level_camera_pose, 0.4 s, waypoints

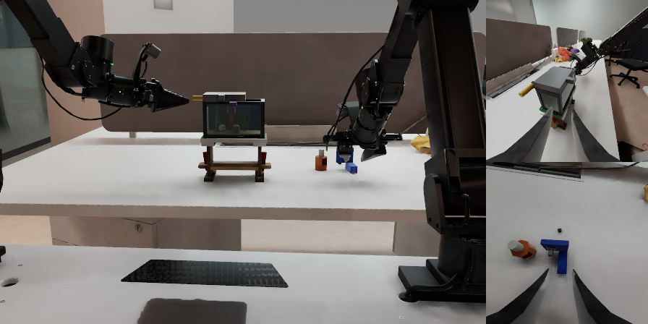R 259 225 987, -2 71 71, 100 0 3, 35. L -129 82 906, 93 18 31, 31 2 -95, 29. Camera 264, 0 23 97, 100 0 0
R565556497498571571600500503035 L468521477593518531531502405029

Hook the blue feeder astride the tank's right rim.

R565563503498571571600500503034 L468521477593518531531502405030
